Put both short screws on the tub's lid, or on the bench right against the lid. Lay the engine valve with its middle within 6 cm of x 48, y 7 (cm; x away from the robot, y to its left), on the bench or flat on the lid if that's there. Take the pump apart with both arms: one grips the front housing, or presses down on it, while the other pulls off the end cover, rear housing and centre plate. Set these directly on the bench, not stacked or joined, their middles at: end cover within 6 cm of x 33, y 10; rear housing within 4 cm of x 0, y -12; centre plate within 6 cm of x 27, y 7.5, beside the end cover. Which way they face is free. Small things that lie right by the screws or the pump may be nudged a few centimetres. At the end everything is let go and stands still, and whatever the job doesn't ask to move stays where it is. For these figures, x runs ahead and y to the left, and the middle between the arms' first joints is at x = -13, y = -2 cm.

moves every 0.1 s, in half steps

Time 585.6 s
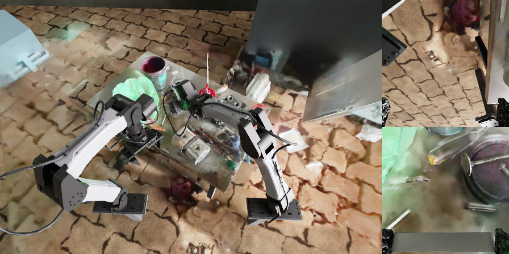C558 R484698407466570563585494553084 L462680326517597481571501571094

R478522533515494519490
R480518533515494519490
R480522531513494517490
R483528529511494517490
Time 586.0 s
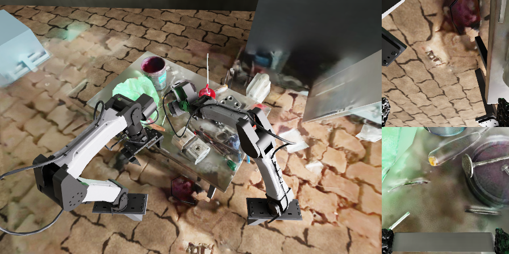C558 R484699408465568564585495552084 L462680326517597481571501571094

R485532527511494515490
R487534525511494515490
R487528525511494515490
R485520525511494515490
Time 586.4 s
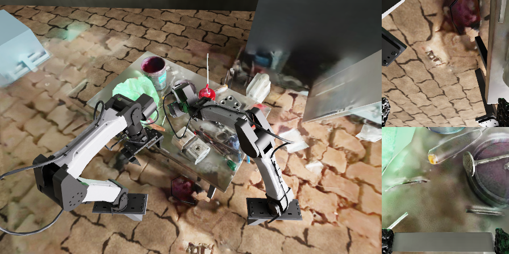C558 R483701408464568564585495552084 L462680326517597481571501571094

R487522525509494514490
R487522523509494512490
R487522523509494512490
R489522523509494512490
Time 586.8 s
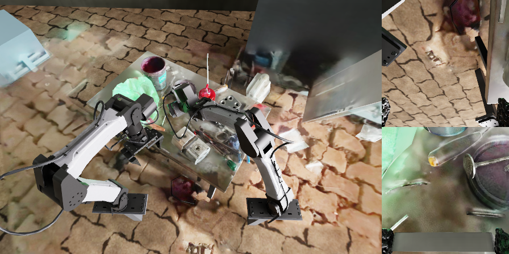C558 R483701409463566565585496552084 L462680326517597481571501571094

R489520521507494512490
R491520516506494508490
R494518508504496504490
R496518502
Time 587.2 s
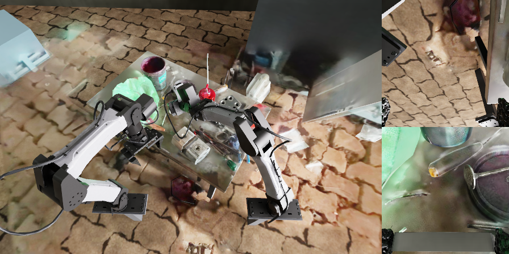C558 R482701412458561567584499554084 L462680326517597481571501571094

R498516496
R500518494
R502516494
R504516492496500496490
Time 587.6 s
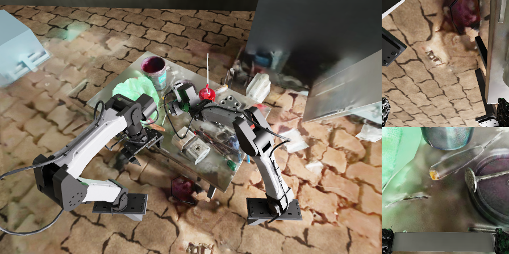C558 R481701412457560568584499554084 L462680326517597481571501571094

R502516492496500496490
R500512500492500494490
R496506508488500491490
R496504506488500491490
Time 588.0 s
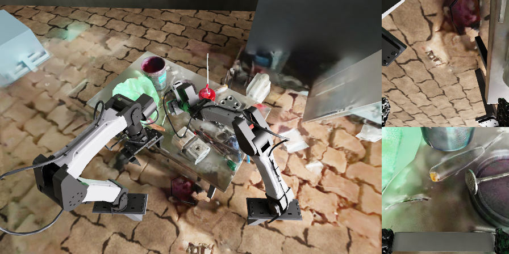C558 R480701413458561567584498554084 L462680326517597481571501571094

R502506502490500492490
R508502494490500492514
R508498494492500494511
R508498494492500494510
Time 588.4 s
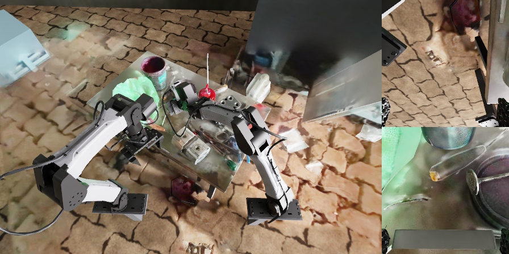C558 R480702414459563566584498555093 L462680326517597481571501571094

R506494496494500496500
R510458492494502498500
R515424487
R542414452490502496500
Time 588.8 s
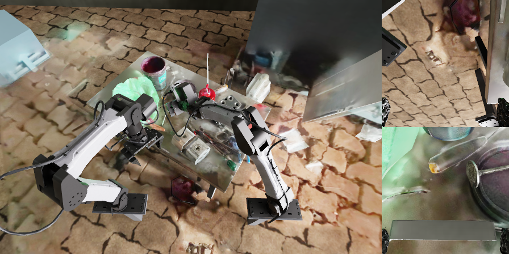C558 R481704412461566564583497555093 L462680326517597481571501571094

R570404419488504495500
R595402388486504495500
R600406379486504495500
R598424379486506495500
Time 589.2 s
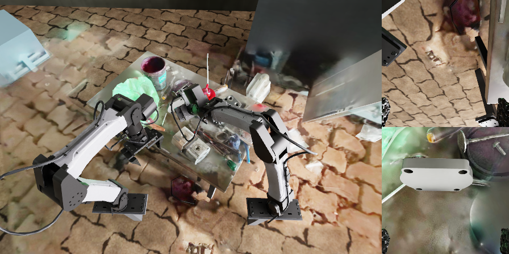C558 R495696397465572559583496555093 L462680326517597481571501571094

R598448375482506495500
R602466371478508493493
R602470369476508493493
R601470367478508493488
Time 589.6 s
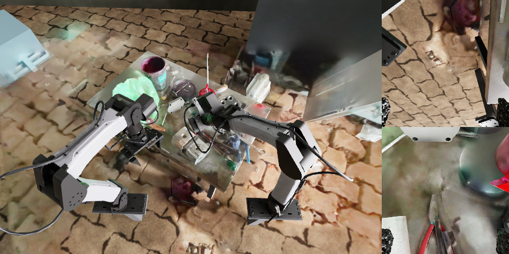C558 R510694380470579554584496554085 L462680326517597481571501571094

R601472363478508493491
R603480359476508491487
R601488359476508491491
R603498357475508489487
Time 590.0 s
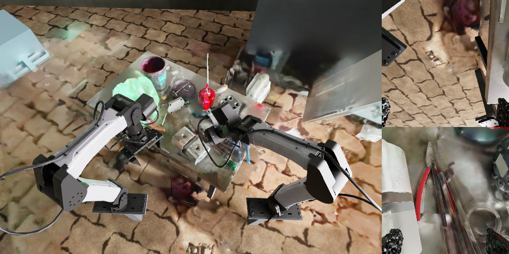C558 R525692361474584548585496553069 L462680326517597481571501571094

R607504355473508487491
R601510365475508487491
R596516373477508487495
R581528392477508489500
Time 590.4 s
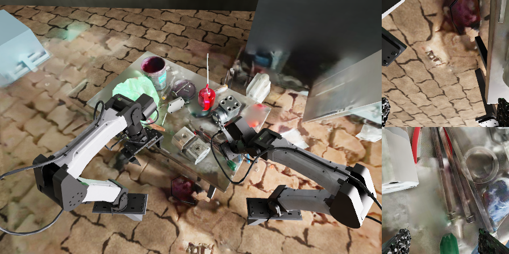C558 R538694344478589541585497552058 L462680326517597481571501571094

R570538409479510487500
R556542429481510489500
R543540442482508491500
R534528456486508493500
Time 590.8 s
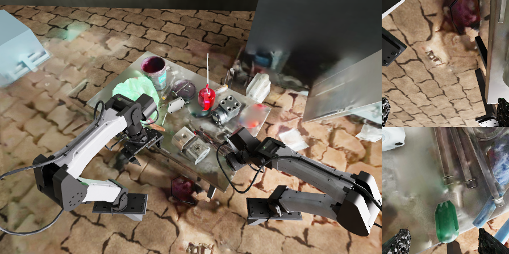C558 R544702336484593534586496551058 L462680326517597481571501571094

R526516463490506496500
R519502471494506500500
R515496477496506500500
R511490479496506502500
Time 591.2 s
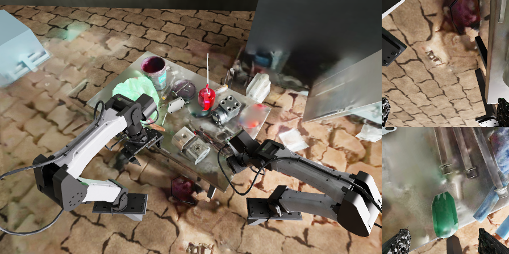C558 R546705334486594532586496551058 L462680326517597481571501571094

R511490481
R511490481
R511490481
R511492481
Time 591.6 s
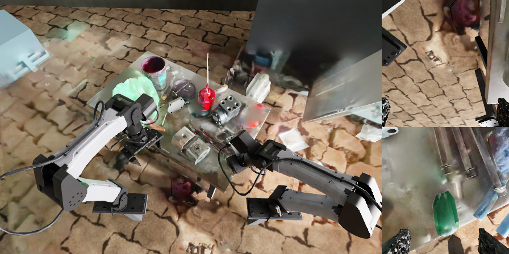C558 R546703334485593533587497549058 L462680326517597481571501571094

R511498483
R509502488
R506500494
hold
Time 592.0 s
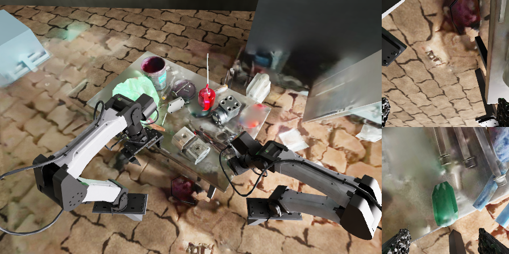C558 R547704332486594531588497548058 L462680326517597481571501571094

hold
R498496504
R498496504
R498496504
R498496504
R498498504
R498498504
R498498504
R498498504
R498498504
R498498502
R496498502
R496498502
R498498504
R498498502502498500484
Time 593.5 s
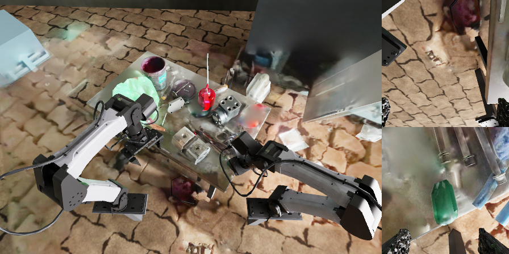C558 R548704331487594530588497548054 L462680326517597481571501571094

R498498502502498500484
R498498502502498500492
R498498502
R496498502
hold
R496520506500488500500
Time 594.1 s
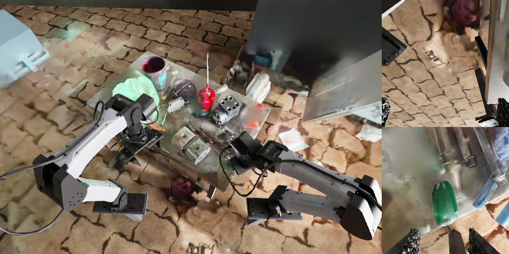C558 R547703332486594531587497549043 L462680326517597481571501571094

R496538508500480500500
R498552508500476500500
R504562502496478496500
R504552500496482496500
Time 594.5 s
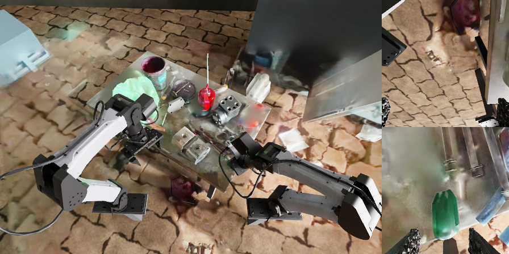C558 R546708333482593531582496558043 L462680326517597481571501571094

R500544500496488498500
R502540500496492498500
R506542498494496498500
R508542496494500498500
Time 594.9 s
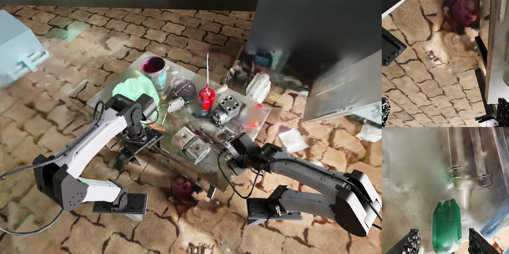C558 R545711335480593532579496561043 L462680326517597481571501571094

R508542494494500498500
R508542494492500496500
R510538494492502496500
R510532492492502496500
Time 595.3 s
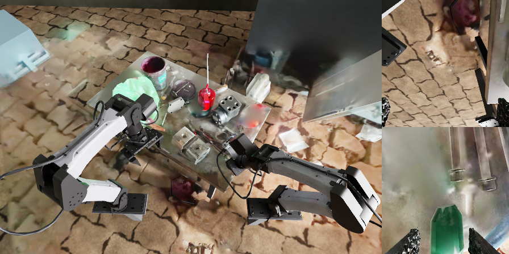C558 R544713335480593531579496562043 L462680326517597481571501571094

R512526491494502496500
R515526489492502496500
R515526487492502496500
R517526487492502496500
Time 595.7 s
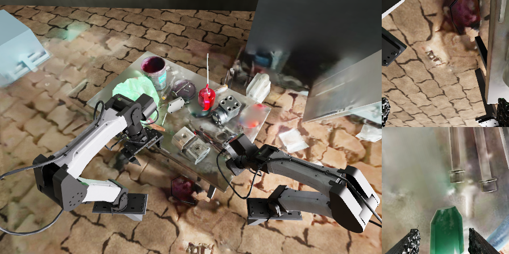C558 R544715335480593531579496562043 L462680326517597481571501571094

R515522489492502496500
R508512494
R502504498
hold
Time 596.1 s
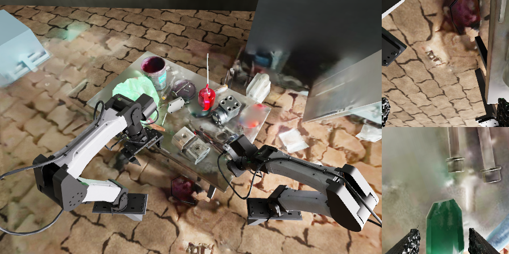C558 R546717334481594529579497561043 L462680326517597481571501571094

R500500498500500500478
R500500498500500500478
R500500498500500500489
R500500500500500500491
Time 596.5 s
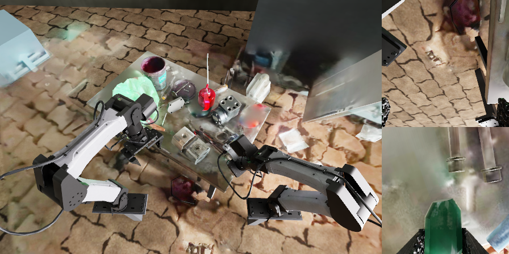C558 R546717334481594529579497561031 L462680326517597481571501571094

R502500500500500500491
R500500500500500500491
R500500498
hold
R500500500
hold
R496484502
R492468504
R473466515500494500490
R457462524502488500490
R453468528502488502490
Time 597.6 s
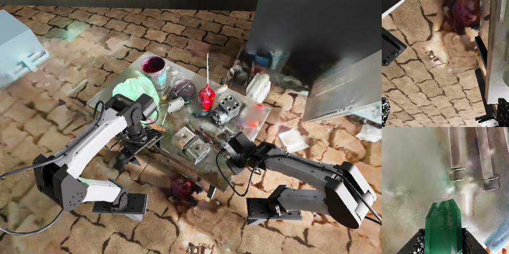C558 R544714336482594528578497562031 L462680326517597481571501571094

R455482522502484502490
R459490518502482502490
R457492518504482502490
R455486522506484506490
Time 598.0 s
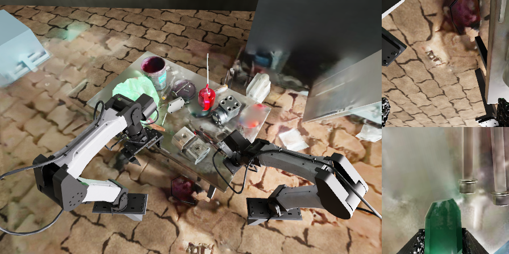C558 R541716337483596524574497567031 L462680326517597481571501571094

R459486522508488508490
R467492518508492508490
R473496515508494506490
R477502513506496506490
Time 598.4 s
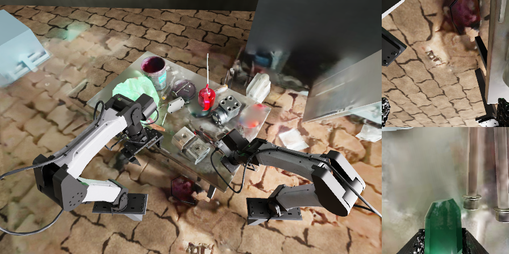C558 R539716339480595526573497568031 L462680326517597481571501571094

R480506507504496504490
R484506503
R488506501
R490506498
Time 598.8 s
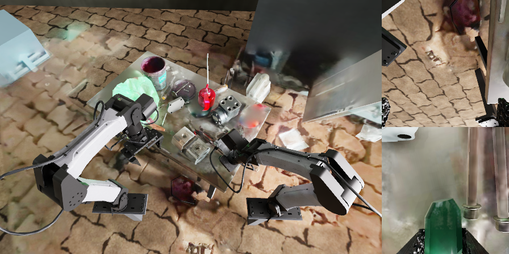C558 R537717340479594527573497568031 L462680326517597481571501571094

R492506498
R492506496
R492504496
R494504496
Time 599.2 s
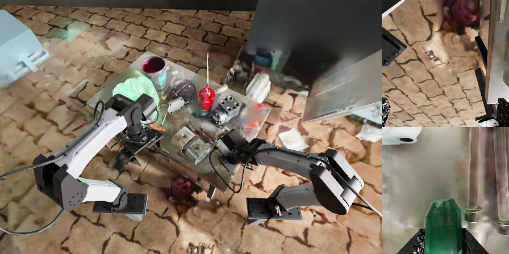C558 R537717340478594528572497569031 L462680326517597481571501571094

R496506496
R498504494
R498506494
R500504494
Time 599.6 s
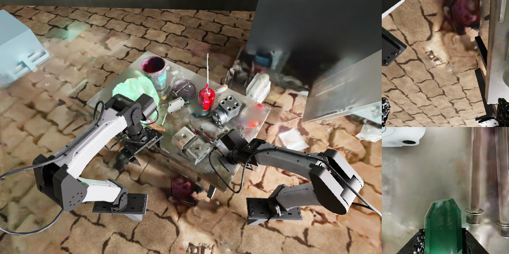C558 R536717340478593528572497569031 L462680326517597481571501571094

R500506494
R502506494
R500504494
R502502496496498498514
R506498496496498498511
R508460492498498498509
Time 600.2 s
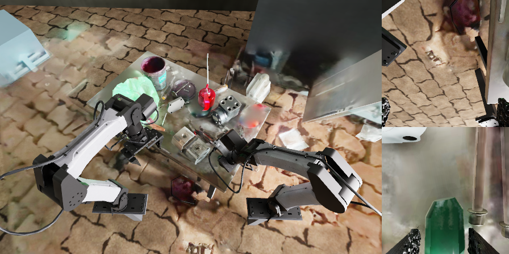C558 R536718339478594526571497570042 L462680326517597481571501571094

R510420492
R486388497510500508518 L529500531
R456372506521502519518 L557502563
R436384503523502523526 L582504594
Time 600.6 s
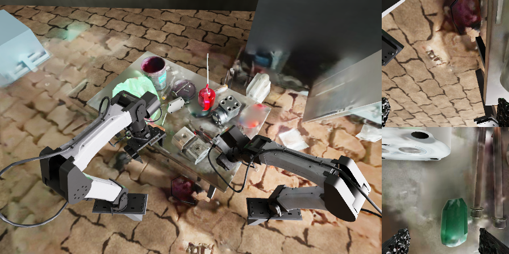C558 R532705338472592529568498573064 L465681330516596478571504570094

R430398505523506523518 L595506609504498496500
R421406520527512525526 L595510609506498494500
R414404532531514530518 L595514607506496496500
R403422555534516534509 L593526603506498496500
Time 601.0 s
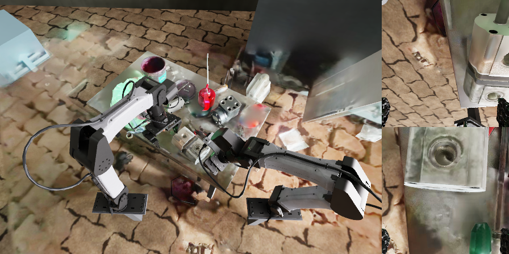C558 R519696336462586535566498575093 L479684347516596479571504570094

R396442573534516536500 L591538601506498496500
R418474582534516536500 L572554580
R438490585536516538500 L559564563
R463496568532514534500 L542562542
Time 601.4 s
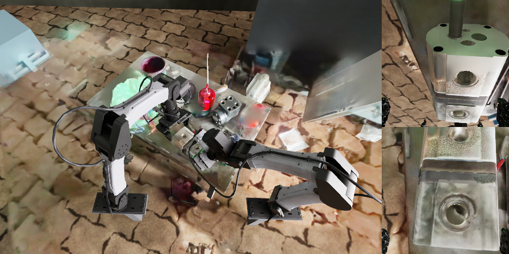C558 R508698343454577545567497574093 L488693358516596479571503571094

R479506553525512525500 L536558534
R486500539517510519500 L527554523
R488494531513510517500 L519556511
R491492524509508514500 L516550505
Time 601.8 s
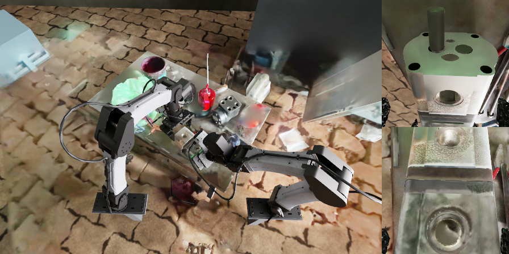C558 R507702347452571551569495572094 L490698361518597481570501571094

R493496520507506512500 L514542505
R495494516504506510500 L514536505
R495490514504506508500 L512536503
R495488512502504508500 L510532500
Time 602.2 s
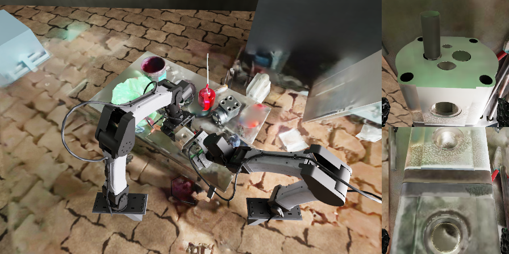C558 R507703348451569553570495571094 L490701361518597482570500571094

R497488512502504508500 L510528498
R497488512502504508500 L510524498
R497488512502504508500 L510522498
R498488510502504508500 L508522498
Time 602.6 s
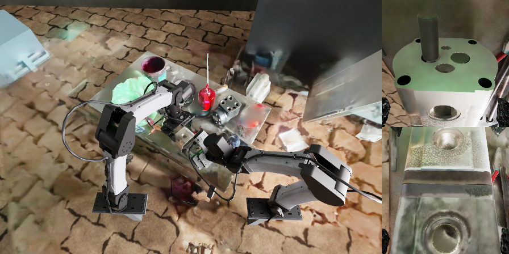C558 R507703348450569553570496571094 L491702362519597483570499571094

R498488510502504506500 L508522496
R500492508 L506520496
R502494506 L504512498
R502496504
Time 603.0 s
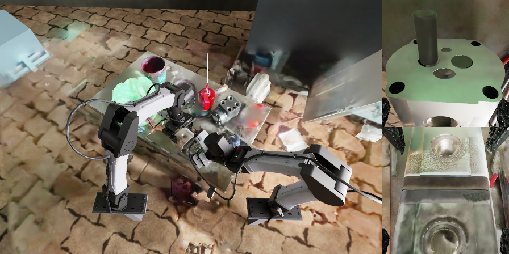C558 R506702349449567554571497571094 L492704361518597481570501571094

R502496504
R502496502
R500496502
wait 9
R500498500500500500460 L500498500500500500460
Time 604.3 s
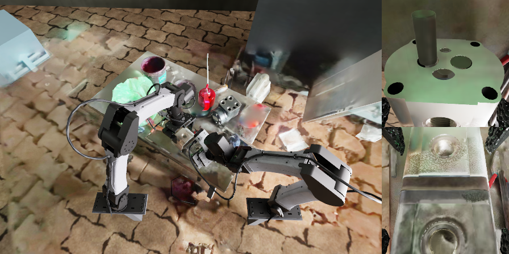C558 R506702349449567554571497570090 L492705361518597481570501571090

R500498500500500500460 L500498500500500500460
R498498500500500500460 L498498500500500500460
R498498500500500500460 L498498500500500500460
R498498500500500500460 L498498500500500500460
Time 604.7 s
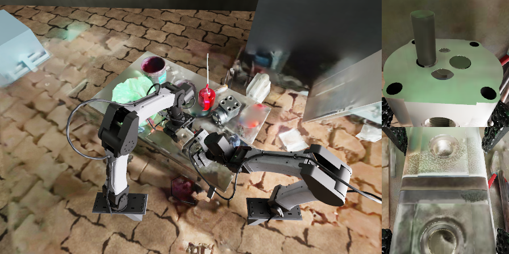C558 R507702349449567554571497570087 L492705361518597481570501571085

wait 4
R510508494496496496490 L492506502500500504490
R518518491494492492490 L486514505498498508490
R521518487494484494490 L484518505498498508490
R527518487494478494490 L484520503498498510490
R529518487494472494490 L484520503498498508490
R531518485494468494490 L484520503498500508490
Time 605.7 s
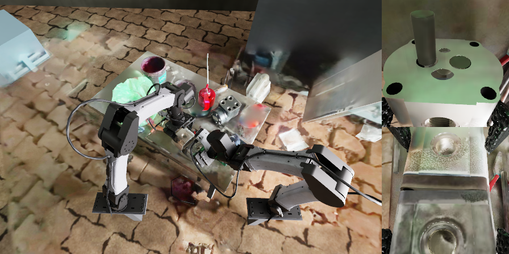C558 R507702349446568549565498576087 L492705361518597481570501572085

R531518483494468496490 L484520503498500508490
R531518481496468496490 L484520503498500508490
R531518475496478496490 L484520503498500508490
R530518469496488496490 L484520503498500508490
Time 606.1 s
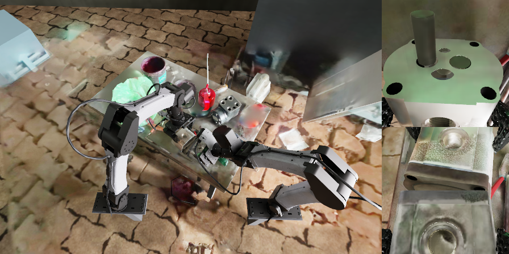C558 R510702348441569542556498583087 L492705361518597481570501572085

R522520463496506496490 L484520503498500508490
R512518461498520496490 L486520501498500508490
R504516458498534498490 L486520501498500508490
R498514458500540498490 L486520501498500508490
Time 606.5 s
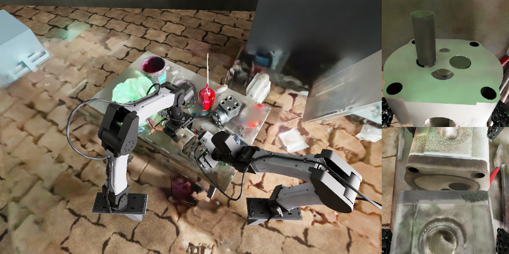C558 R510702345447569549565496576087 L492705361518597481570501572085

R500514466498528498490 L486520501498500508490
R507510470498522500490 L486520501498500508490
R515508475500518500490 L486520501498500508490
R513508477500510500490 L486520501498500508490
